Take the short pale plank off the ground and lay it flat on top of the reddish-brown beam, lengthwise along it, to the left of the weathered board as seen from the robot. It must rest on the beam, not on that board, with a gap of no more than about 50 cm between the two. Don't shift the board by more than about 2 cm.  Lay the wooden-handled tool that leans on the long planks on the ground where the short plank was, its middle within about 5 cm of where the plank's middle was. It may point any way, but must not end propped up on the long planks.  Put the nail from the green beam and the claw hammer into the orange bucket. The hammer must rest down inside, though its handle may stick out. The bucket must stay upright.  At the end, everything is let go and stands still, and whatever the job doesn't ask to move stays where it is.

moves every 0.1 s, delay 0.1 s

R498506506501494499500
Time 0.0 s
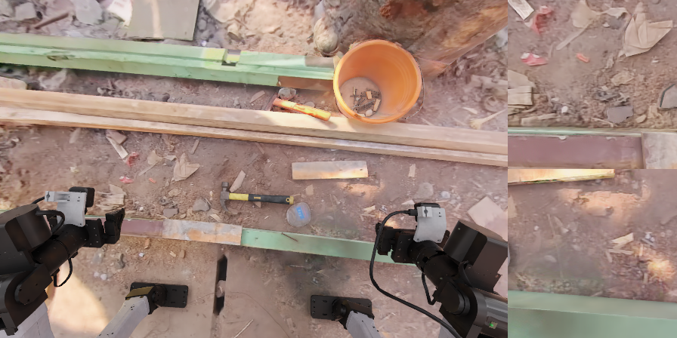C578 R585658247503590544600500493094 L407652260502586551600503491094

R497512512501488498500
R495519519502481498500
R493520525503476497500
R491521529504473497500
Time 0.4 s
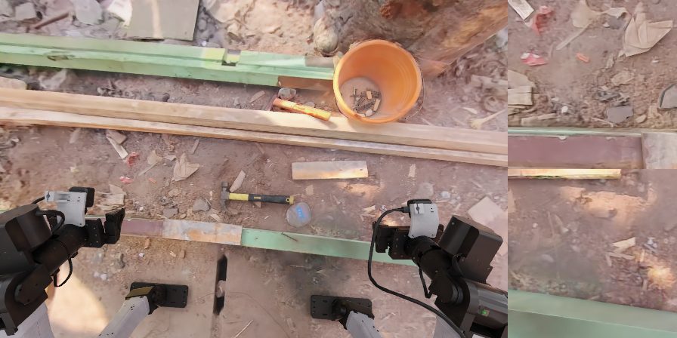C578 R585663249500590543600498502094 L407652260502586551600503491094

R491520531505471497500
R489520531506470497500
R488519530506469497500
R488520529506469497500
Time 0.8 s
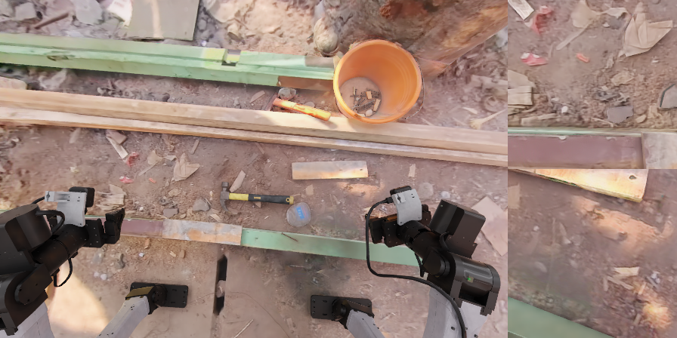C578 R584671257492590543596495527094 L407652260502586551600503491094

R487520530506469497500
R486521529505469498500
R486521528505469498500
R486522527505469498500
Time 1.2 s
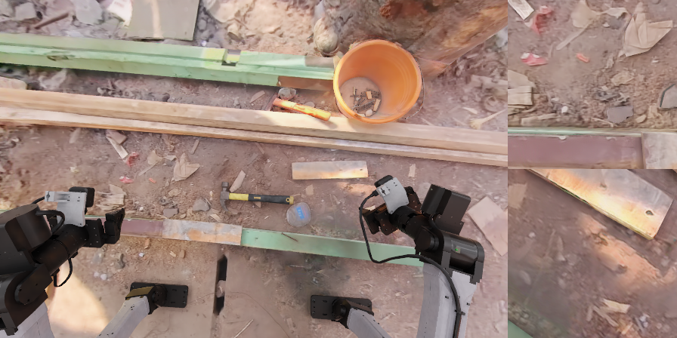C578 R582678265484589542586491551094 L407652260502586551600503491094

R485521527505469498500
R485520527505469498500
R485518528506469498500
R486514529507469498500
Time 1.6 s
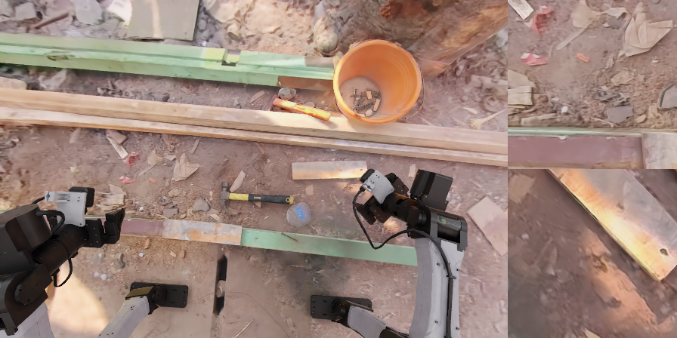C578 R580688272476590536568490572094 L407652260502586551600503491094

R486512530508469499500
R486512529507469499500
R485514527506469499500
R487508518505477500500
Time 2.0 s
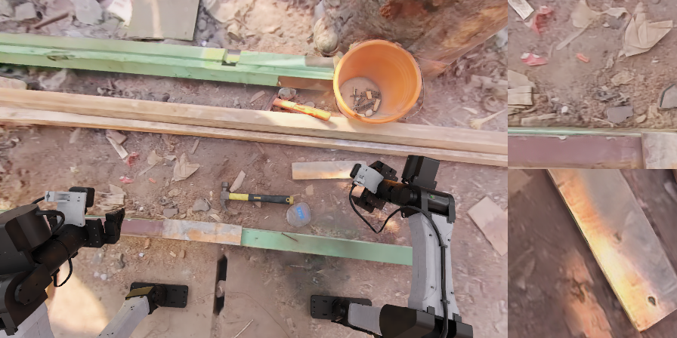C578 R579695280469590532546485587094 L407652260502586551600503491094

R486507515504479500500
R487505513504480501500
R487506516503480501500
R488506509501485502500
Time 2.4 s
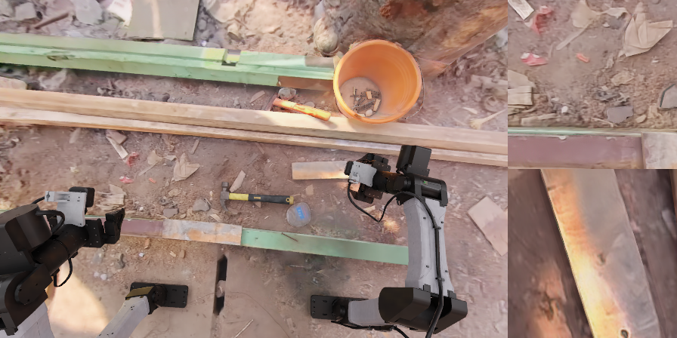C578 R578699286466589530528479594094 L407652260502586551600503491094

R488505505500487502500
R488504502499488503500
R488503503499488503500
R487505502498489503500
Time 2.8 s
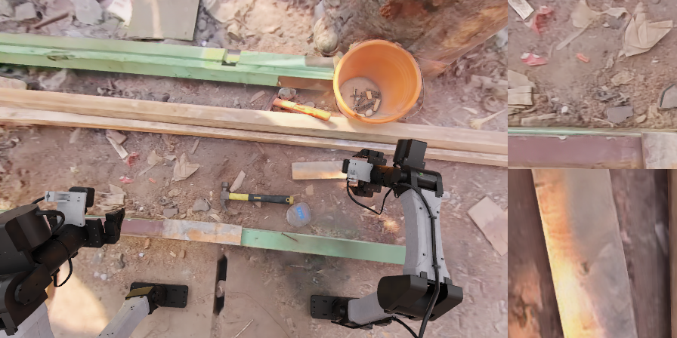C578 R578702290465589529517476596094 L407652260502586551600503491094

R487506499497489503500
R487505499497489503500
R487504499496490504500
R488502497496493504500
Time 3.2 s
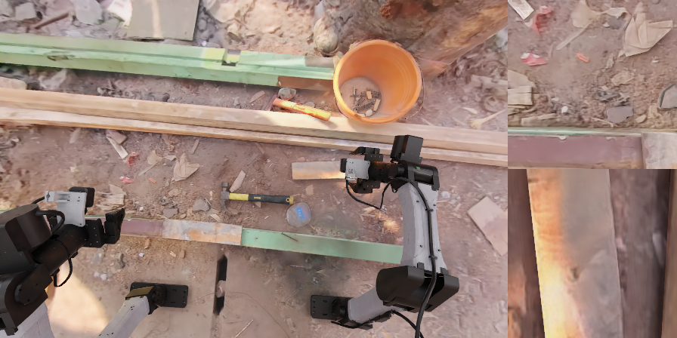C578 R577704293464590527509475596094 L407652260502586551600503491094

R488500494496495504500
R488499492496496504500
R488499492496497505500
R489499492495497505500
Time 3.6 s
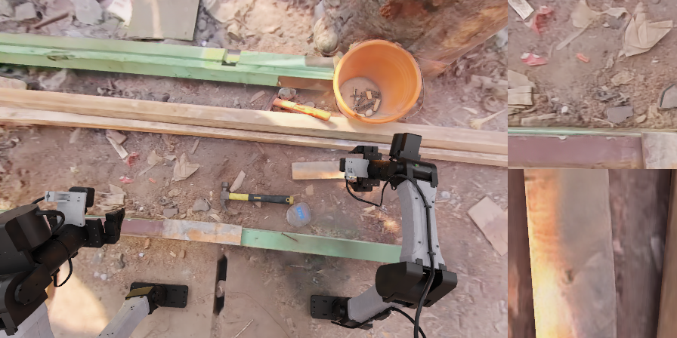C578 R577704294464590526506474596094 L407652260502586551600503491094

R489499492495497505500
R490499493496498504500
R493501494497498503500
R496501496498499502500
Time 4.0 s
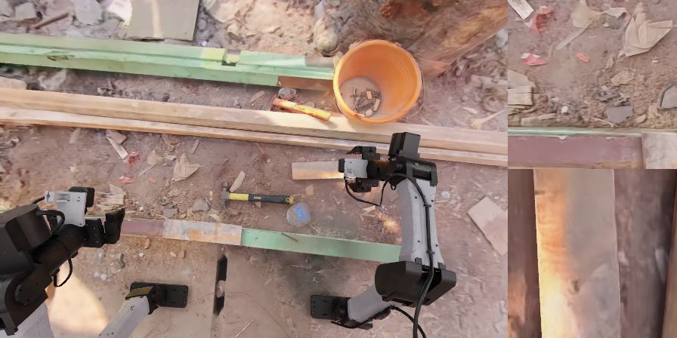C578 R575704292461589523505477597094 L407652260502586551600503491094

R499501498
hold
hold
hold
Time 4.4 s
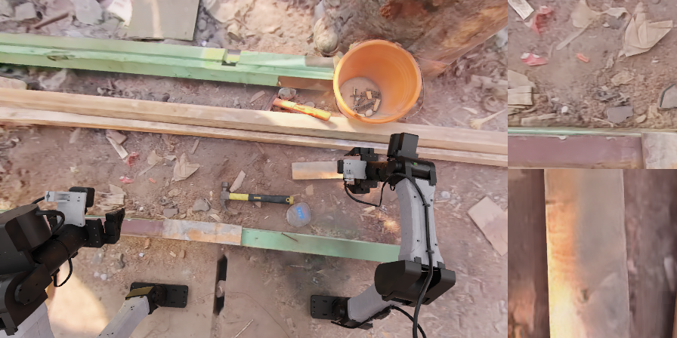C578 R574704291459589521504478598094 L407652260502586551600503491094

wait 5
R501508502
R502516503500500499500
R502524505
R502531505499499499500
R501526502
R501524502
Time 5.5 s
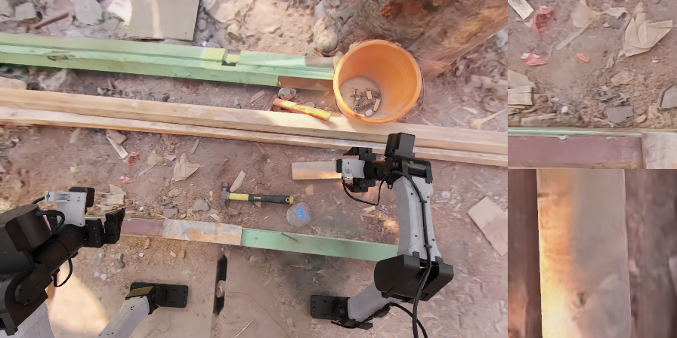C578 R574709293459589521504479598094 L407652260502586551600503491094

R501522502
R501522502
R501519501
R500518500
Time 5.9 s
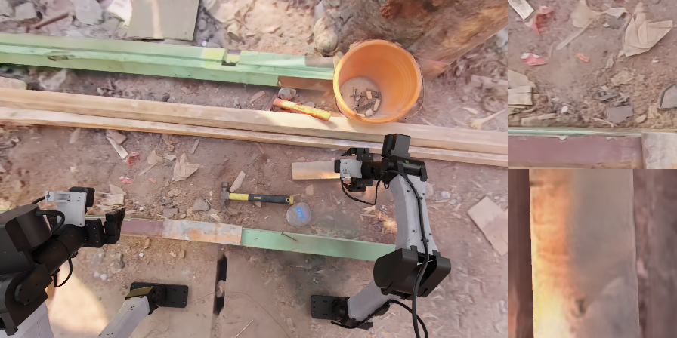C578 R574713294459589521504479598094 L407652260502586551600503491094

R500516501500499499500
R500517501
R500519501
R500521501
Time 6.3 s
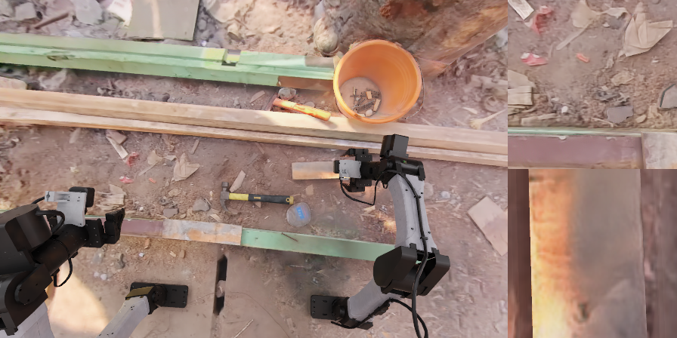C578 R574715293459589520503480598094 L407652260502586551600503491094

R500522502
R500519503
R501516504
R501516504
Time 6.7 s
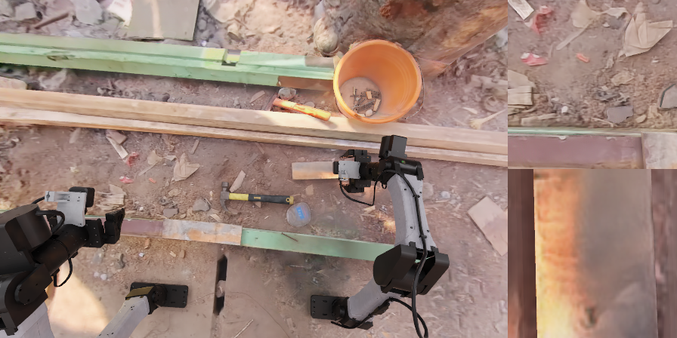C578 R574717293459589519503481598094 L407652260502586551600503491094

R501516504
R501514504
R501509506
R501502507503499498500
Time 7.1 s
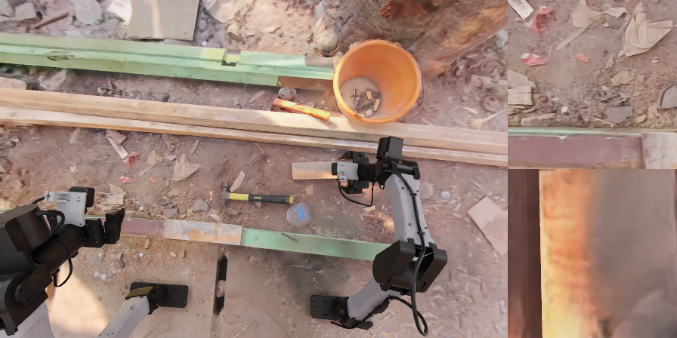C578 R574721292458589517503483599094 L407652260502586551600503491094

R501498507503499498500
R502498507503499498500
R502499507503499498500
R502498507503499498500
R501498507503499498500
R501498507503499498500
R502499507503499498500
R502498507503499498500
R501498507503499498500
R501498507503499498460
R502498508504499498460
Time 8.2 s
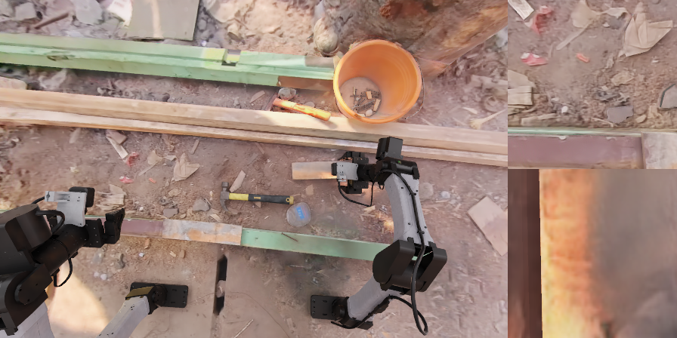C578 R574721292458589516503483599085 L407652260502586551600503491094

R502499508504499498460
R503499510505499497460
R499485505505499497460 L506504503499496497500
R496471500505499497460 L513507506498492495500
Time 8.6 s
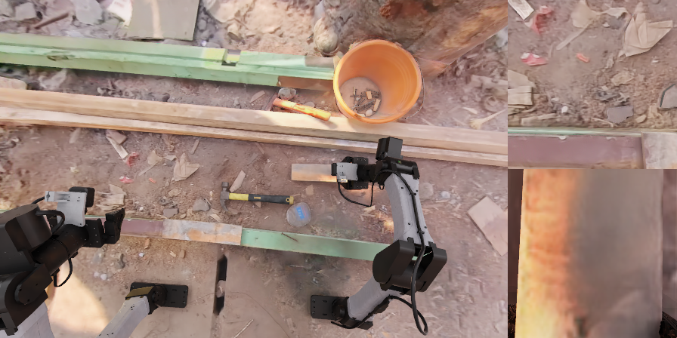C578 R573721291457589516503484599063 L408652260502586551600503491094

R494465498505499497490 L515509507498490494500
R486455493505500498490 L515511510497487493500
R479444487505502498490 L514512512498484492500
R475436481504503500490 L516512515498483492500
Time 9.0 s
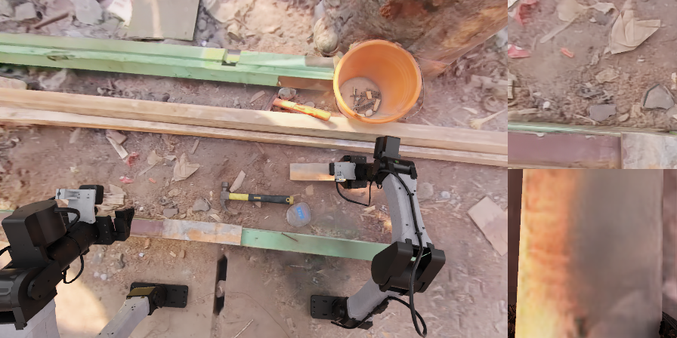C578 R571719292459590517501481598063 L413655260504588548600497497094

R481444482503505501490 L510509512499486494500
R477453480501506502490 L510508513500485494500
R471463475498508502490 L511509513500484493500
R463464474499509502490 L517511514499483492500
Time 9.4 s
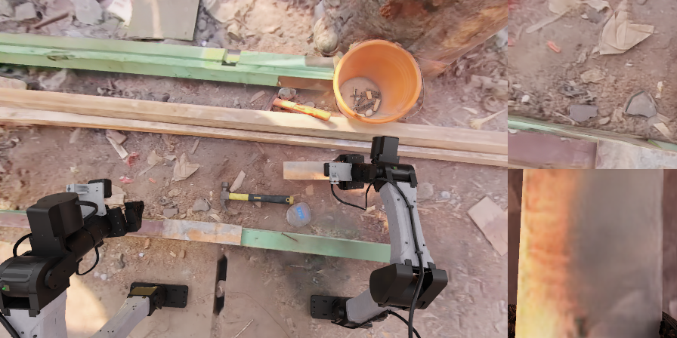C578 R564708291461589522501476597063 L418658262504589546599490509094

R471464481501508502490 L512508513499486494500
R471463486504509502490 L511508513499485494500
R470467489504511502490 L512509513499484494500
R465471487504512502490 L516510514499483493500
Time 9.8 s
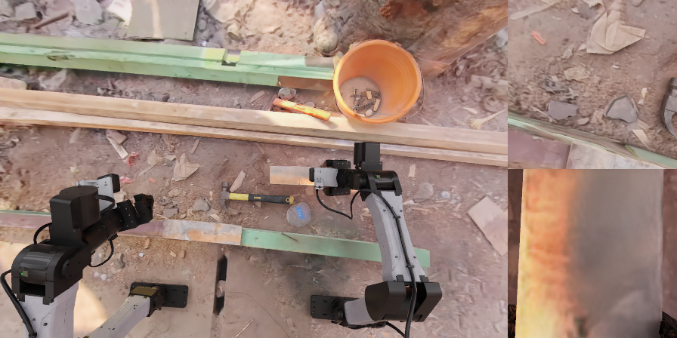C578 R552705286461589522504478597063 L423661265505590543597485521094

R471472489504510502490 L512508512500487494500
R471470491505511502490 L512509512499486494500
R472470493506512502490 L513510513499485493500
R467470492507513502490 L518512514498484493500
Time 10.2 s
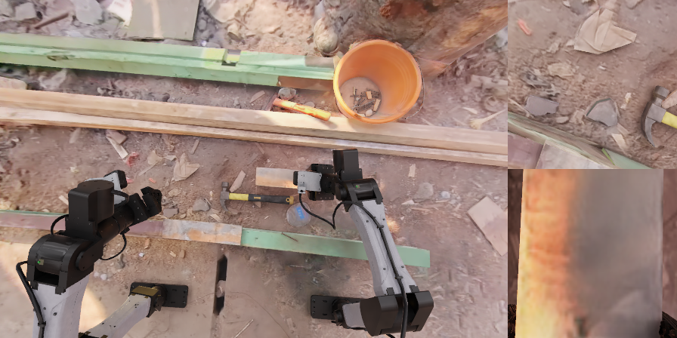C578 R540704283462589524508477597063 L428663267506591542592479532094

R473470492506510502490 L513509512499487494500
R473469494507511503490 L512509512500486494500
R473469496507512503490 L513509513500485494500
R468469494508513502490 L518511514499484493500
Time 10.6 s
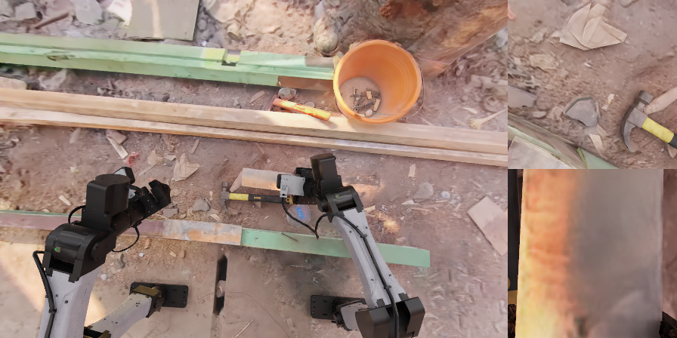C578 R529703281464589528512475596063 L433666269507591540586474543094

R473469495507511503490 L514511512498487495500
R474468495507512503490 L513510512498486494500
R475468497508513504490 L514508512499485493500
R469467497509514503490 L518509514499484492500
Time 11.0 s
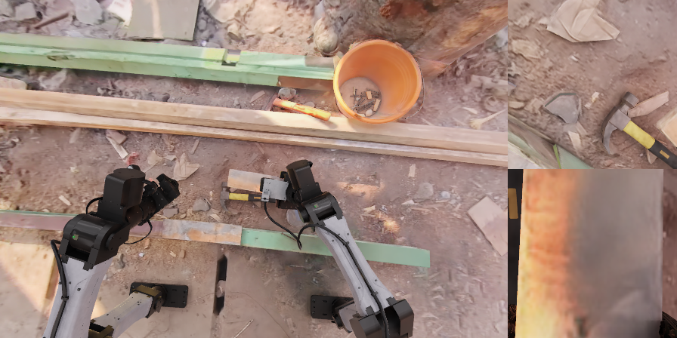C578 R517702278466589531516474595063 L437670272508592537579471554094

R475467498509511504490 L515507512500487494500
R474466499509512504490 L515507513500487494500
R473465503509513504490 L516507513500486493500
R467464504510514504490 L520509514499484492500
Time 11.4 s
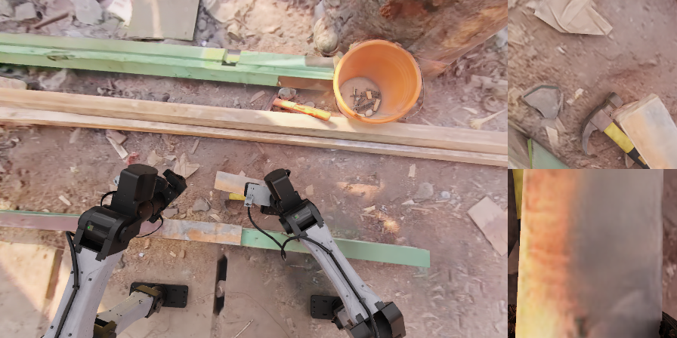C578 R506702275468588534521471594063 L442672274509593536570468564094

R472465506509512505490 L516507512499487494500
R472469506508512505490 L516506512500487493500
R477474508508513504490 L515503513500487493500
R476473508508513503490 L516503513500488493500
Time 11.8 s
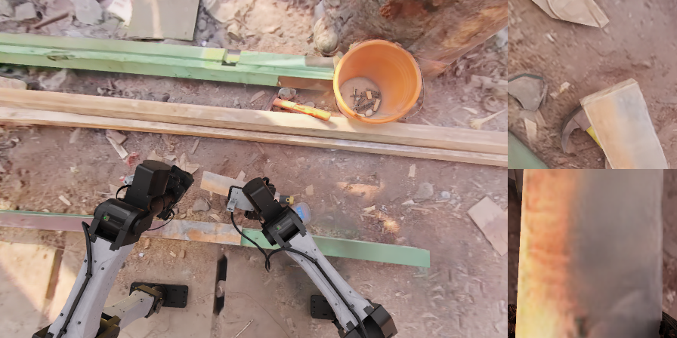C578 R495699273469587539525468591063 L447676276510593534561467572094

R476472506508512504490 L516503512500489493500
R482471507507511504490 L514500511501491494500
R494472509506510504490 L515498511502491494500
R502474510505509503490 L516499511501491494500
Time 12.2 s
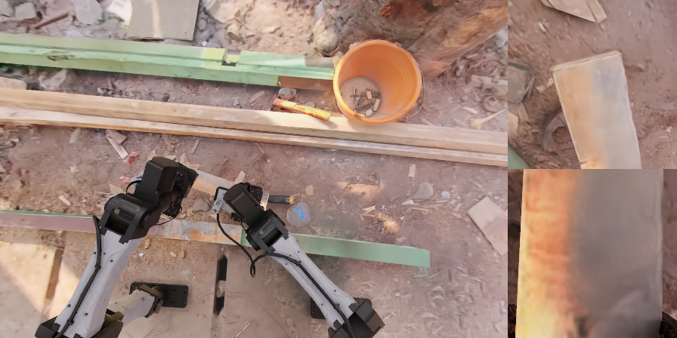C578 R486698272471585543529465589063 L450679278510594533552466579094

R506476509505508503490 L516500511501492494500
R506476508505507503490 L514500510501492494500
R505477507505506503490 L513499509501493494500
R505477507504505503490 L513499509501493494500
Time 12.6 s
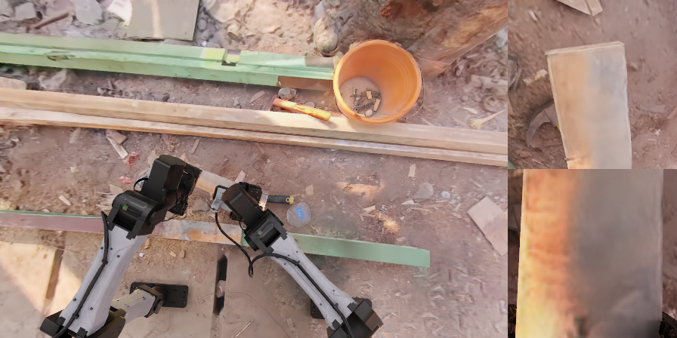C578 R486698273472585544532465588063 L453680279511593534545465582094

R504477506504504503490 L514500509500494495500
R503479505504503503490 L512499508500495496500
R503483502503502502490 L510497507501497496500
R503487500 L507495505501498497500
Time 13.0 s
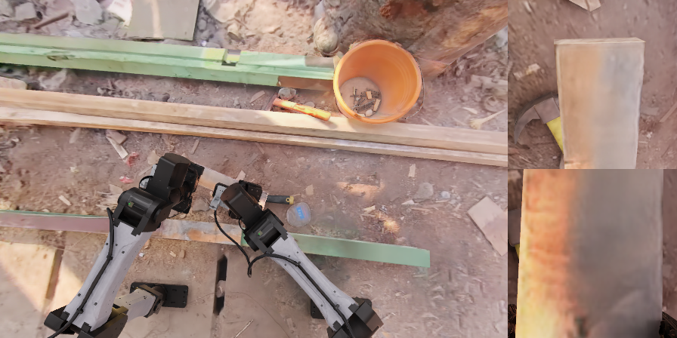C578 R486695274472584547535463586063 L455681281512594533539465585094

R502488500 L506495505502499497500
R501491500 L506495504
R500496500 L506495504
L505495503
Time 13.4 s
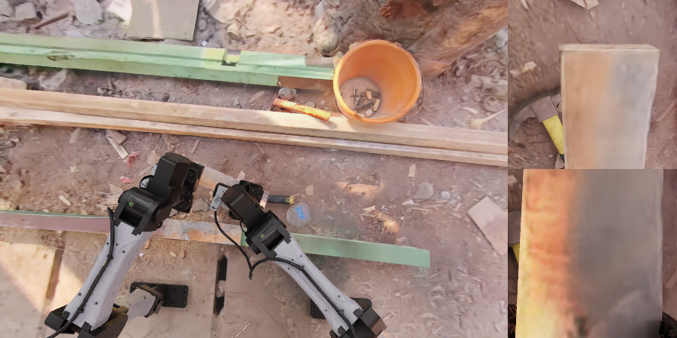C578 R487692274472583549536462585063 L455681281513593534538464585094

R500502500 L504497503
R500502500 L502499502
R500502500 L501501501
hold
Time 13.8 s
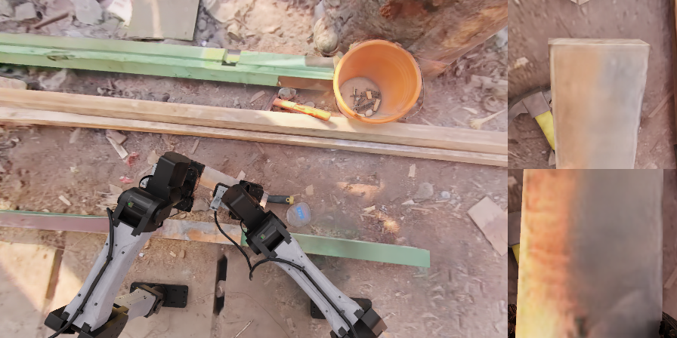C578 R487692274471582549536462585063 L456680282514593535537462585094

R500502500
hold
R500502500
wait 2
R500502500 L501512506
R500503500 L502524512500501500500
R500502500 L503534516
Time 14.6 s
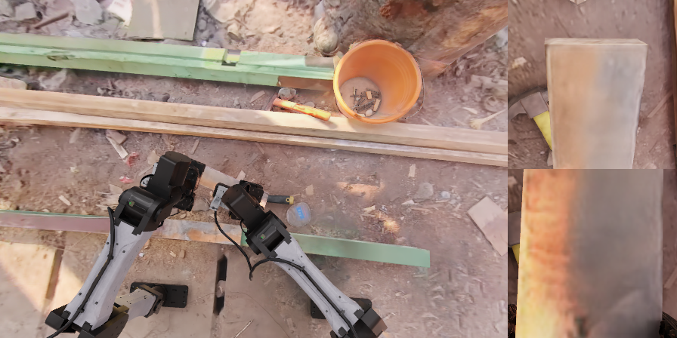C578 R487692274471582549536462585063 L457680283515592536537461584094

R500502500 L501542515498502500500
R500502500 L499532510
R500502500 L497519506
R500502500 L494509503500501501460
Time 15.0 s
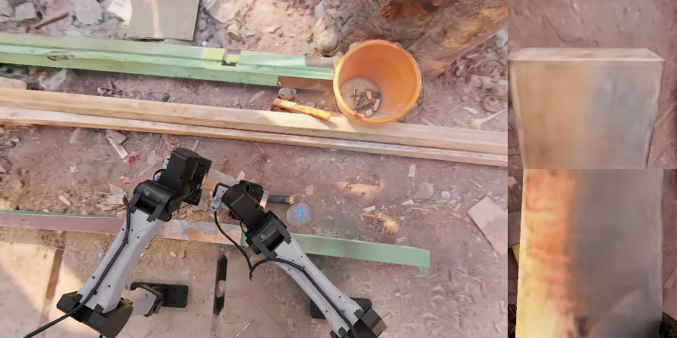C578 R487692274471582549536462585063 L460689287516592535538462584094

R500502500 L493508501499501501460
R500502500 L492509499498501502460
R499503497 L492507499499501502460
R499503497 L492508499499501502460
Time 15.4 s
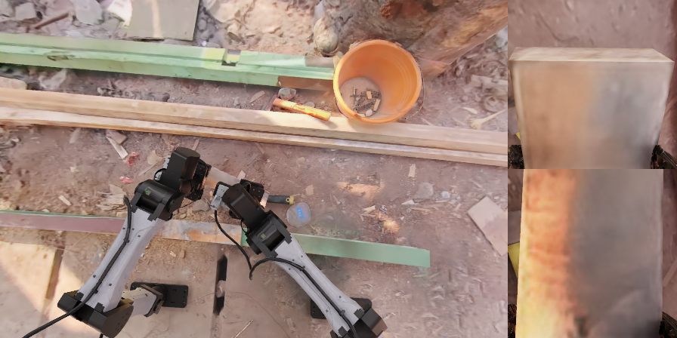C578 R487691275472582550537461584063 L460690287517592535538461584062

R499503498 L493507499499500502460
R499502498499499500526 L492505499
R498502499499499500526 L491503499500500504490
R498502499500499500523 L491502499500499504490
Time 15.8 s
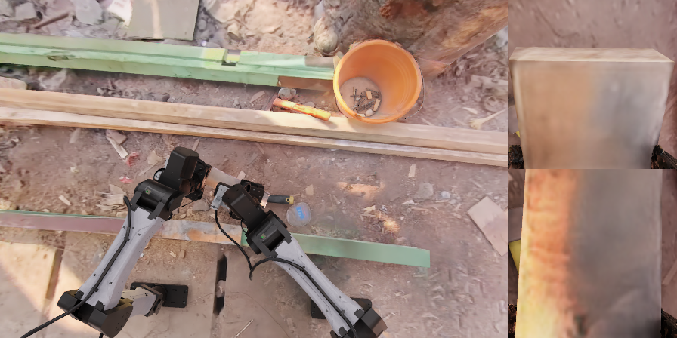C578 R487692275472583549537462585076 L460692287518592534539462584062

L499496500
L504495498
L506495498
R505492493 L492492502
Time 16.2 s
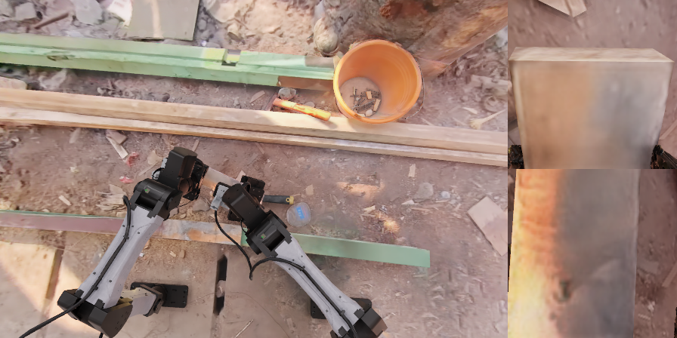C578 R487691275472582549537462585088 L457693288514593534540463584062

R510482486499500499500 L476490506
R513477483 L471488508
R520477476495501498460 L463486506500500498490
R525482471492502496460 L465484501499501498490
R528487468489503494460 L464482498499502497490
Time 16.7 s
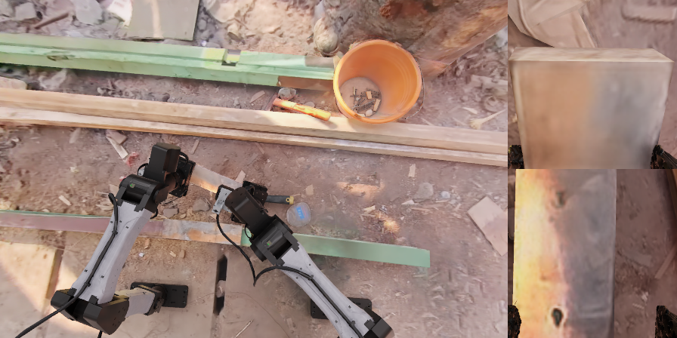C578 R490686271471582549537462585059 L445693290511594532537466587062

R523492474490503495478 L476481497501502497490
R525496474489504495487 L476481492500502497490
R528501473487505494500 L475480486500501497490
R531503469485506493500 L468479481499500496490
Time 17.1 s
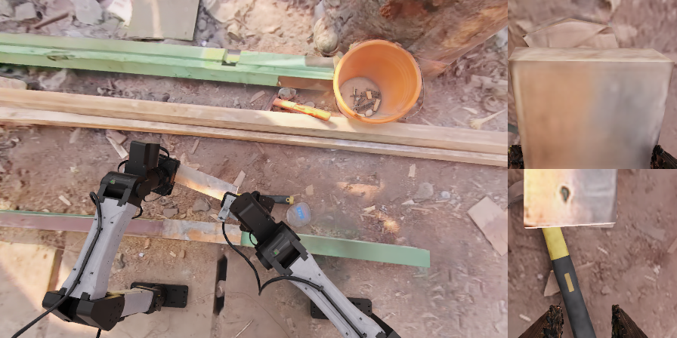C578 R495684265475587543535467587027 L435693290509595529536469588062

R527502475487506494500 L473480483500499497490
R530502474486507494500 L475486479498500497490
R532502473486507493500 L476491475496500497490
R535502470484507493500 L470494471495499497490
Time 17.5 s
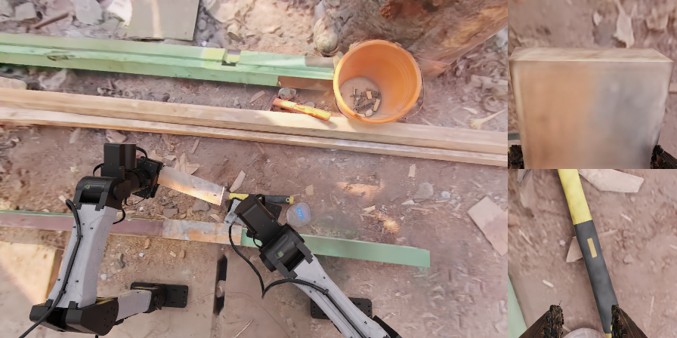C578 R501686259481592534536475590027 L423690288508595529532470590062

R529500474487506494500 L475494474496499498490
R530502472486506494500 L477493473496499498490
R532503469485507493500 L477493473496500498490
R536505466483507492500 L469494470494498498490
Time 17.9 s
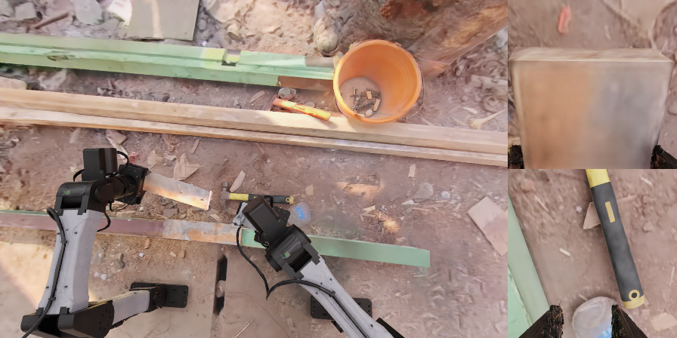C578 R507686254486596525539482590027 L413690282506597525529474592062

R532505470485506492500 L476494474495498498490
R533508467484506491500 L478495473495499498490
R535510464482506490500 L477494472495500498490
R539511461480507489500 L470494469495498498490
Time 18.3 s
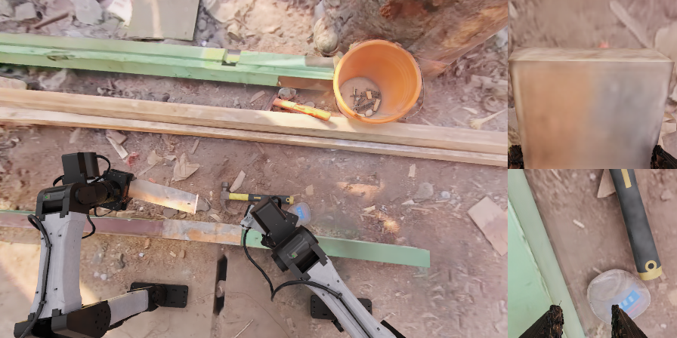C578 R513686249490598517541488590027 L402690277504598520525480595062

R534508466483506491500 L477494472496499498490
R525505472487505493500 L479493473496499498490
R518503477490504494500 L478493472495500498490
R515502481492503495500 L471494469494498498490
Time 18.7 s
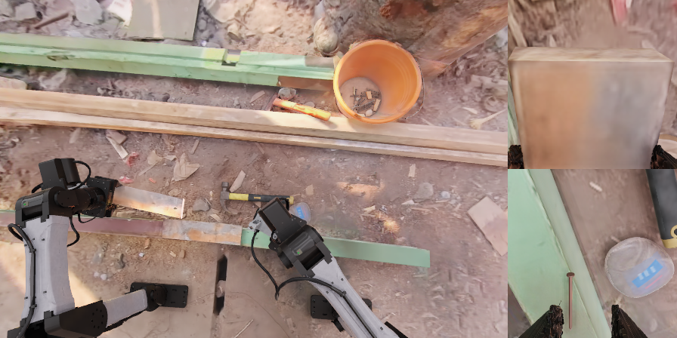C578 R518688244495600508543495590027 L391690272502599516521484596062

R514502482492503495500 L477493474495499499490
R514502483493503495500 L478492476495499499490
R514502483493503495500 L476492477495499500490
R512502485494503496500 L468492475494498500490
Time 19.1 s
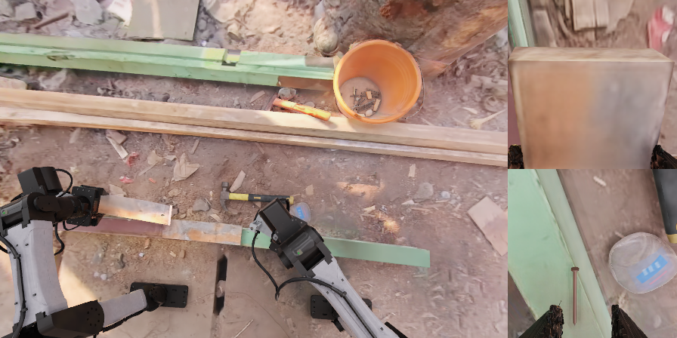C578 R519688243496600506544496590027 L382690265501599512517488598062

R509501489495502497500 L474495478495498499490
R506501493497501498500 L475499478493499499490
R503501497 L474502477492499498490
L468502475492498499490
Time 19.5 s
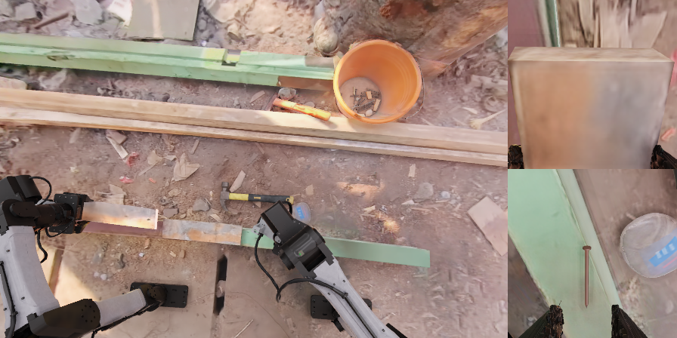C578 R522688239499600502546499589027 L371689260499600509512491599062

L476501479493499499490
L480509480494500499490
L483516481494500498490
L487516484495500498490
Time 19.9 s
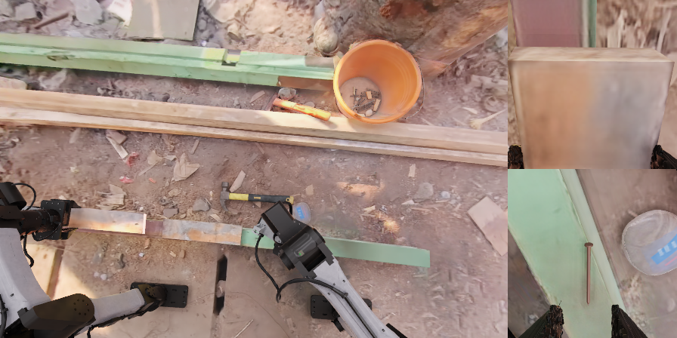C578 R522688239499600501546499589027 L362690255498600505509495600062

L490523487496500498490
L494526492497501498490
L494527494
L494520496
